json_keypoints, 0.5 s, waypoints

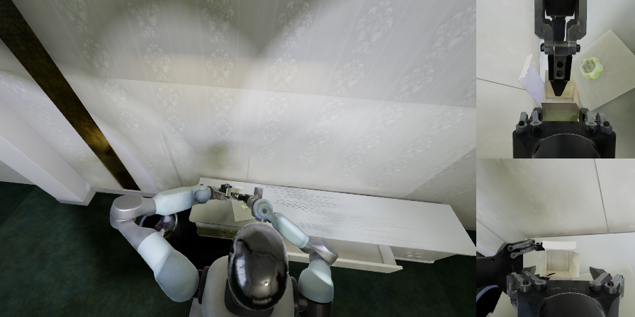R 520 76 482, 59 46 -67, 21 -88 -42, 94. L 555 122 437, 51 -46 -73, -78 10 -61, 57. Camera -76 48 1556, 63 4 -77, 10 -99 3
{"right": {"points": [449.7, 21.6, 561.6, 508.2, 126.6, 505.3, 532.5, 26.3, 457.9]}, "left": {"points": [493.3, 177.3, 524.0, 524.5, 126.3, 413.0, 584.9, 118.6, 460.3]}}

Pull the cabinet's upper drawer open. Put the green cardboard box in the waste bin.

{"right": {"points": [456.5, 36.4, 545.8, 515.2, 141.8, 489.7, 539.8, 40.3, 442.1]}, "left": {"points": [493.3, 177.5, 523.8, 526.5, 126.2, 414.4, 582.8, 119.0, 458.5]}}
